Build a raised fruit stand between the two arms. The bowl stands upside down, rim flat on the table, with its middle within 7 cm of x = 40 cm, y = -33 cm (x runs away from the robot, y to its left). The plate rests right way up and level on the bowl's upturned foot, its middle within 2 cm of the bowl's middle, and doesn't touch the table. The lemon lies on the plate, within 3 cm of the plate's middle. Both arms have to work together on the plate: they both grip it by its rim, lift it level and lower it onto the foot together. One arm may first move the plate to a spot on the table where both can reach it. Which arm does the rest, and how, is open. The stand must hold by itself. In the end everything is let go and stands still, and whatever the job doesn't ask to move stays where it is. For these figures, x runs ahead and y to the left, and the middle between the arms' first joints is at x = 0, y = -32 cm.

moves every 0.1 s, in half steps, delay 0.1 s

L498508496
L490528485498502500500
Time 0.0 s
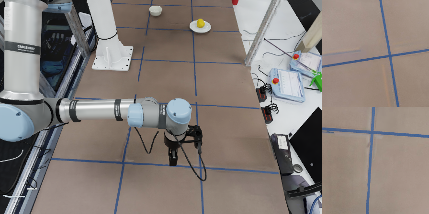C555 R510700329496600496502496400088 L552677738508600505478507403087

L478558468494506501500
L460594446490508501500
L437626427486512502500
L409648408482514504500
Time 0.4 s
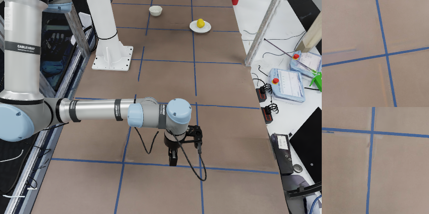C555 R510700329496600496502496400088 L550683735508600503477505403087

L379662395479518506500
L348662389475520511500
L320654388473520513500
L353612414479516512500
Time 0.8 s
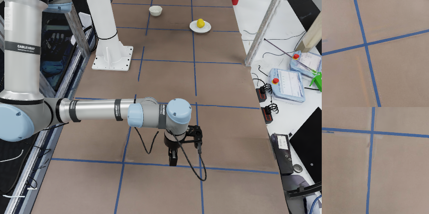C555 R510700329496600496502496400088 L537702724505600495470497405087

L338598420480514514500
L331580427478514517500
L319570430478514517500
L318556438478514519500
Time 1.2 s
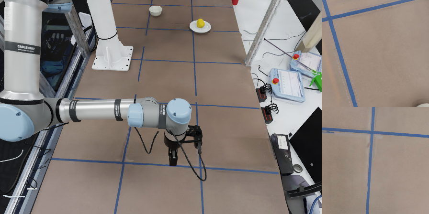C555 R510700329496600496502496400088 L518715714499599486465486407087

L337540450482512516500
L373526464485510514500
L415514478491506509500
L450506486494504505500
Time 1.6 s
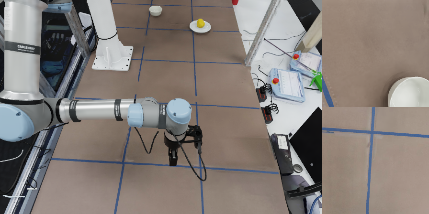C555 R510700329496600496502496400088 L498721707491597478461476411087

L475502493
L487500495
L494498497
hold
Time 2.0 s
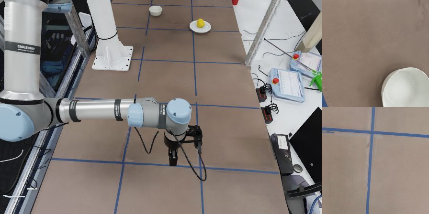C555 R510700329496600496502496400088 L494722706489597477461474412087

hold
hold
hold
L500512496500500500460
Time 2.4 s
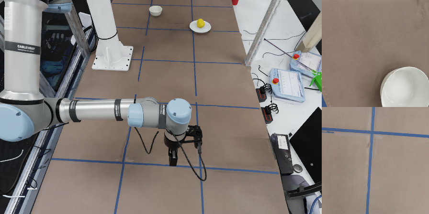C555 R510700329496600496502496400088 L493722706489597476461474412087

L497522492500500500460
L497534488500500500460
L496540486
L496542484500500500469
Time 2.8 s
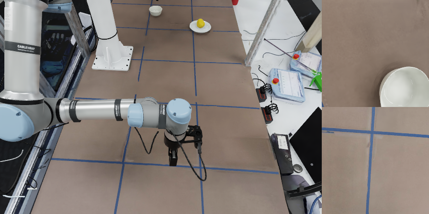C555 R510700329496600496502496400088 L493723705489597476461474412067

L496542486500500500483
L497540488
L499536492
L499534492
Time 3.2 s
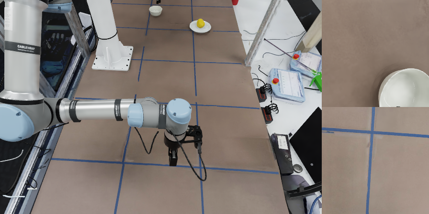C555 R510700329496600496502496400088 L492728703489596476460474412043

L499530494
L499528494
L500526496
L502524496
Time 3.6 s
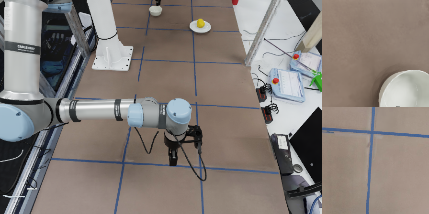C555 R510700329496600496502496400088 L492732702489596476460474412043

L502522496
L502520496
L502518498
L502516498
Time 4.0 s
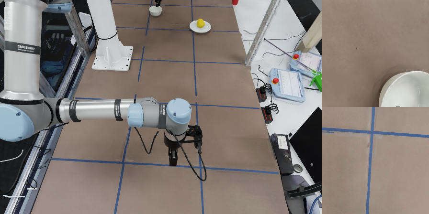C555 R510700329496600496502496400088 L491734702489596476460474412043

L502514498
L502514498
L502512498
L502512498
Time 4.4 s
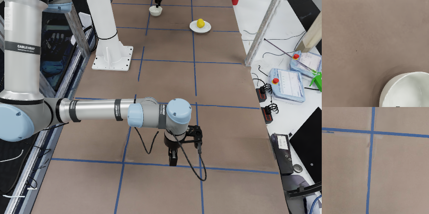C555 R510700329496600496502496400088 L491736701489596476460474412043

L502512498
L502510500
L502510500
L502510500
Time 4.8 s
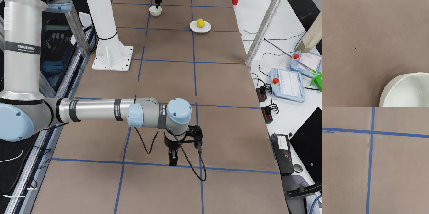C555 R510700329496600496502496400088 L491737701489596476460474412043

L502510498
L502510498
L502510498
L502510498
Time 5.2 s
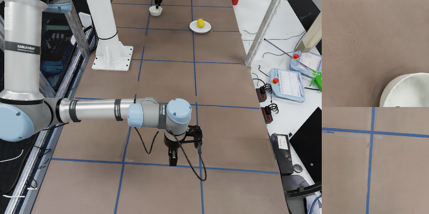C555 R510700329496600496502496400088 L491738701489596476460474412043

L502510500
L502508500
L504506500
L504504500
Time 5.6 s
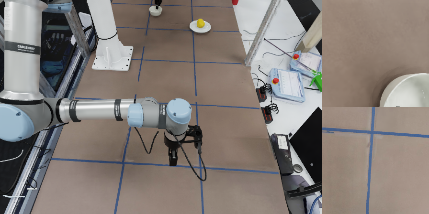C555 R510700329496600496502496400088 L491738701489596476460474412043

L504502500
L502502502
hold
L500502502500498500460
L500500500500500500460
L500500500500500500460
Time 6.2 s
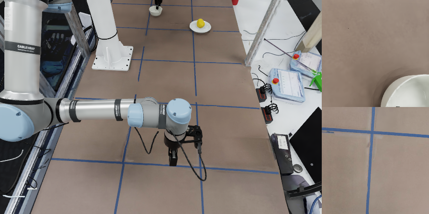C555 R510700329496600496502496400088 L491739701489597476461474412043

hold
L500500500500500500470
L500500500500500500483
L500500500500500500494
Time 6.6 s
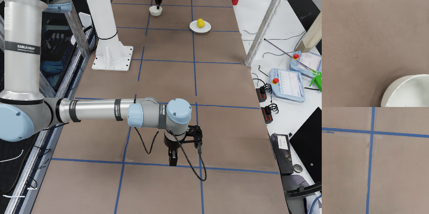C555 R510700329496600496502496400088 L491739701489597476461474412006

L500500500500500500494
L500500500500500500494
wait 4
L500488500
L500476500
L500464500
L498454500
L498450500
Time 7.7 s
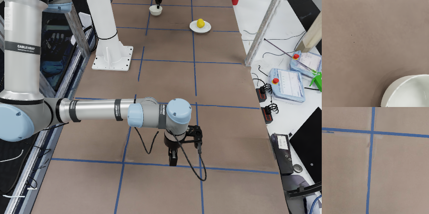C555 R510700329496600496502496400088 L491737701489597476461474412006

L498450500
L498448500
L498448502
L498458502
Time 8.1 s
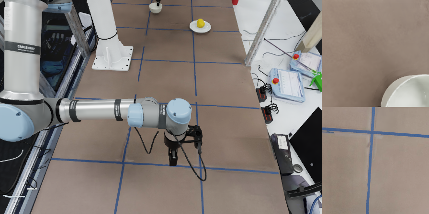C555 R510700329496600496502496400088 L491731701489597476461474412006

L498470502
L498482500
L498490500
L498494500
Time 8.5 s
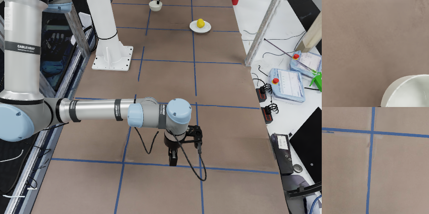C555 R510700329496600496502496400088 L491727701489597476461474412006

hold
hold
hold
hold
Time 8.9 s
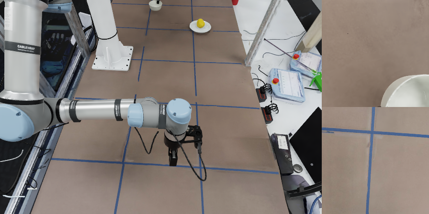C555 R510700329496600496502496400088 L491726701489597476461474412006

hold
L511504487
L539508451495500494494
L578516390489502489494
L621520313482502482494
L654520231471502477494
L626514266474502483494
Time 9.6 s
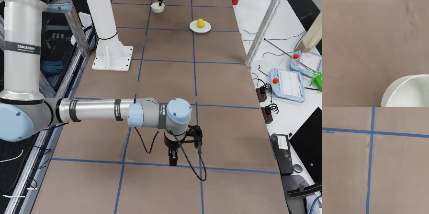C555 R510700329496600496502496400088 L499728690493596473459472413006

L633504201466500482494
L593500272472500487494
L596484197460500486494
L567484263469500490494
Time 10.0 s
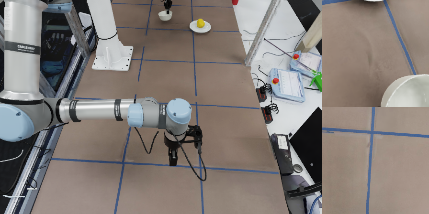C555 R510700329496600496502496400088 L515729658500592461457465417006

L566464180455498491494
L546468249465498494494
L537442172451496498494
L523452246462498498494
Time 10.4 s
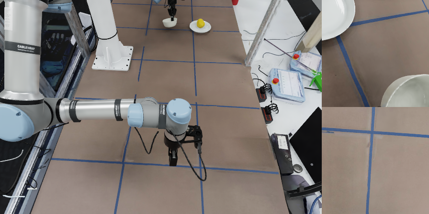C555 R510700329496600496502496400088 L523726625504585447455454423006

L507422179448496504494
L500436254458498505494
L482406202449498508494
L480424273461498509494
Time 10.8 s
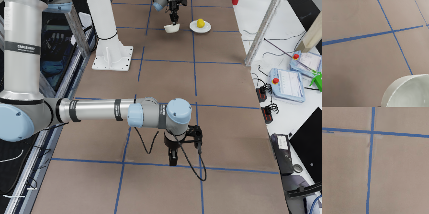C555 R510700329496600496502496400088 L525719591504573432456440433006

L464400238451498512494
L470422304463498510494
L460404287459500513494
L455402298459500515494
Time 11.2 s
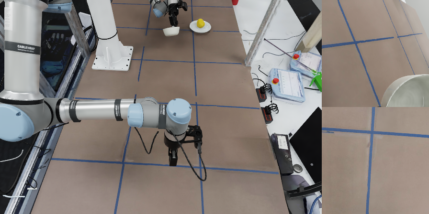C555 R510700329496600496502496400088 L522708562502560420460427444006

L458412328465500514494
L468434375475500511494
L477458424485500508494
L487478459493500505494
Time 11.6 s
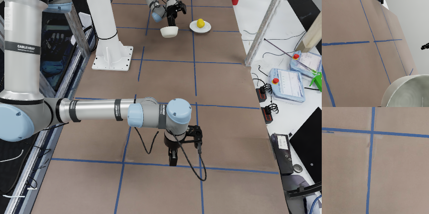C555 R510700329496600496502496400088 L517698542500548412464418455006

L494490479
L497496488
L497498492
L499500494
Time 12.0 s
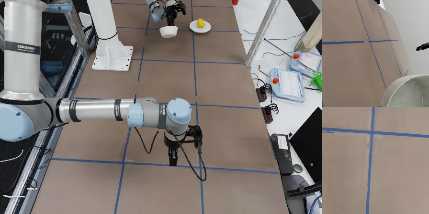C555 R510700329496600496502496400088 L516696539499546411465417457006

hold
hold
hold
R504500504500496500500
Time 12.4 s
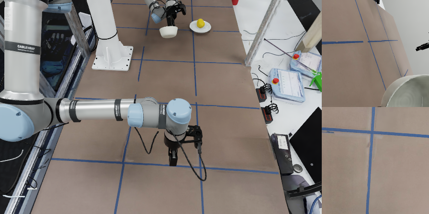C555 R510700329496600496502496400088 L516696538499546411465416457006

R518502516498484498500
R538504536497466494500
R564508563495444491500
R588510597492420487500
R610512632492398483500
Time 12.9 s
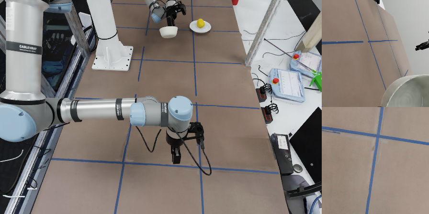C555 R514701332498600494513494401088 L516696538499546411465416457006

R626514673489376477500
R635516714489358473500
R607512679491386477500
R605512713493376475500
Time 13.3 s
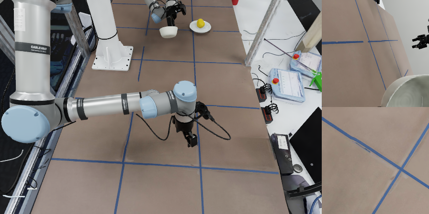C555 R528703350510599492557488418088 L516696538499546411465417457006

R597510751494366468500
R574506709495392474500
R567504754496376468500
R552498796497364460500
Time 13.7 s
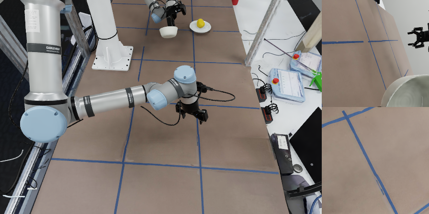C555 R540705375524597498587478457088 L516696538499546411465417457006

R538496745498390468500
R521488789501376460500
R509488718503410470500
R490478765505396459500
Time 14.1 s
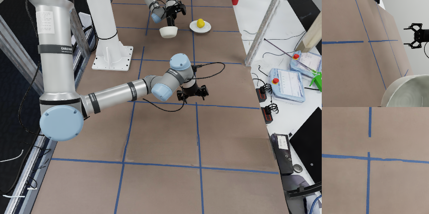C555 R545705406535593512593465504088 L516696538499546411465417457006

R487480701505422469500
R464468752507404457500
R439454791512392448500
R445458742511410456500
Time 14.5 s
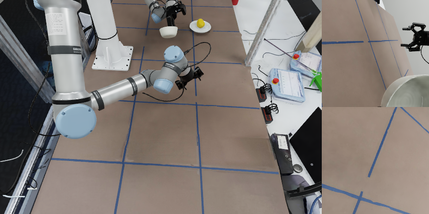C555 R544703434540587529579451537088 L516696538499546411465417457006

R420442769516402448500
R434454695514430462500
R410438718519424454500
R389424728524420447500
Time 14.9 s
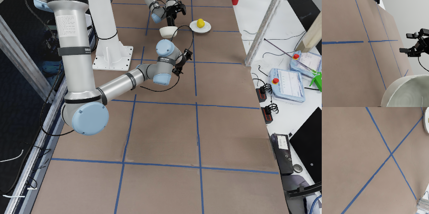C555 R536697464541577549549436559088 L516696538499546411465417457006

R406434684521436457500
R391422690525434453500
R384414680527438453500
R377408673531440450500
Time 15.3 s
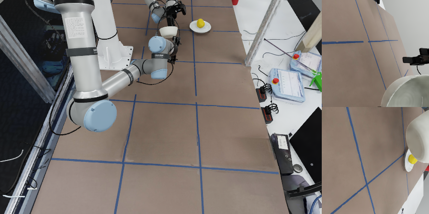C555 R525690488537564567517424563088 L516696538499546411465417457006

R379408657531446452500
R394418627528456461500
R420436592521468469500
R446456558514480480500
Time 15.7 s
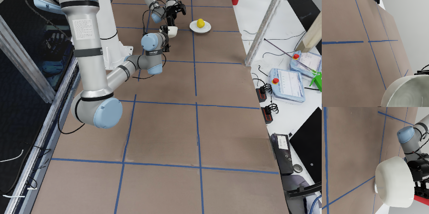C555 R511680507531549582489417554088 L516696538499546411465417457006

R468472534509488489500
R482484518505494493500
R491490509
R494492505
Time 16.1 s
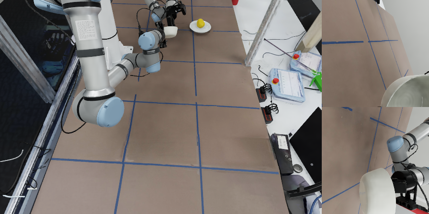C555 R506676512528543586480415549088 L516696538499546411465417457006

R496494502
R498496502
hold
hold
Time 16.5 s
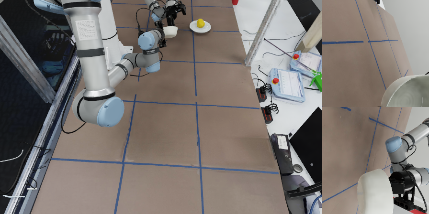C555 R505675513528542586479415549088 L516696538499546411465417457006

hold
R503506510500500502493
R504510518500500502493
R507516523498500502493
R507524525
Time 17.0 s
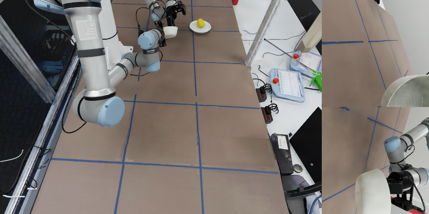C555 R505675514528542586479415548085 L516696538499546411465417457006

R509526525
R508524521
R508522519
R508520517
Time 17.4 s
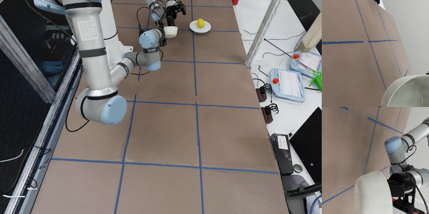C555 R506677517528542586479415548080 L516696538499546411465417457006

R508518517
R508518515
R508518515
R508516513
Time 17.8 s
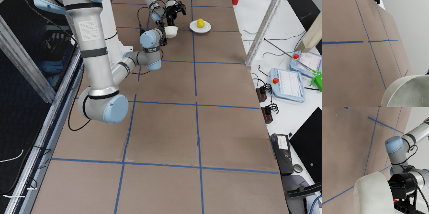C555 R507678520528542586479415548080 L516696538499546411465417457006

R507516511
R507514511
R507514509
R505514507
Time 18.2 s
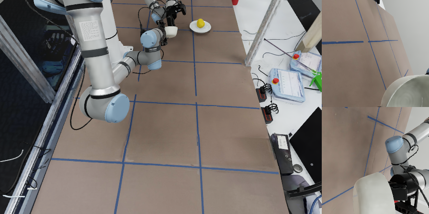C555 R507679521528542586479415548080 L516696538499546411465417457006

R505514507
R505514506
R505512506
R505512506
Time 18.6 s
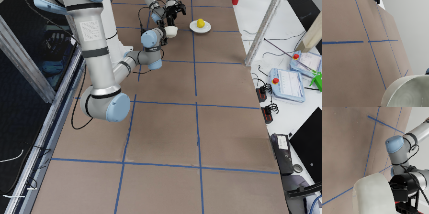C555 R508679522528542586479415548080 L516696538499546411465417457006

R505512506
R505512506
R505512506
R505512506
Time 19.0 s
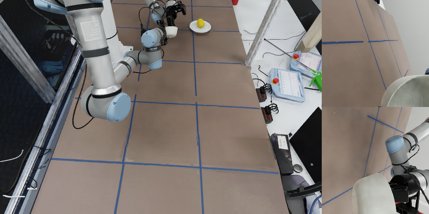C555 R508680523528542586479415548080 L516696538499546411465417457006

R507512505
R507512505
R504512504
R504512502500502500460
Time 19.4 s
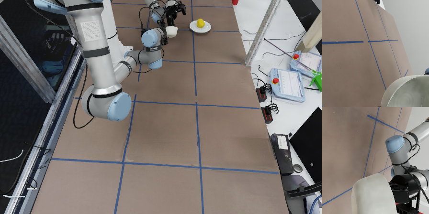C555 R508680524528542586479415548080 L516696538499546411465417457006

R504512500500502500460
R502510500500502500460
R502508500
R502508500498500500460
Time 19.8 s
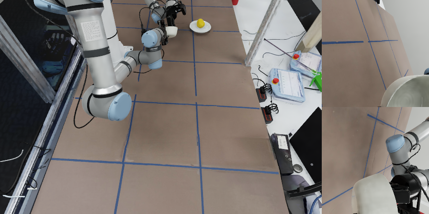C555 R509681524528542586479415548063 L516696538499546411465417457006

R500506500498500500460
R500504500498500500460
R500504500498500500460
R500504500
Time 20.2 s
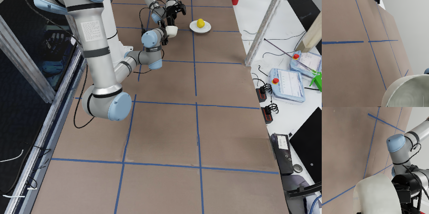C555 R509681524529542586479415548058 L516696538499546411465417457006

R500504500
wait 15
L498498500498500498523
L498498500498500498523
L498498500498500498523
L498498500498500500523
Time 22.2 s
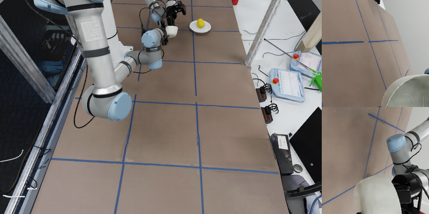C555 R509681524529543586480415549057 L516696538499545411465416458015

L498502500500500500514
hold
hold
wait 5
L501492510
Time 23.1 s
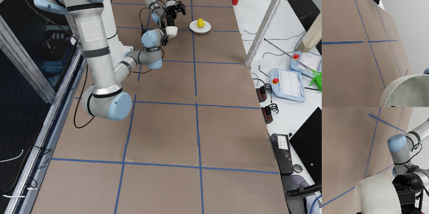C555 R509681524529543586480415549057 L516696538499546411465416458029

L500484518
L501476528
L502470534
L502466538
L502466538
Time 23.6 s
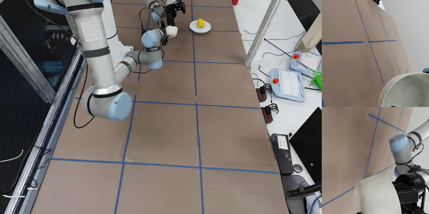C555 R509681524529543586480415549057 L516694541499546411465417458029

L502466538
L502466538
L502472532
L503478522
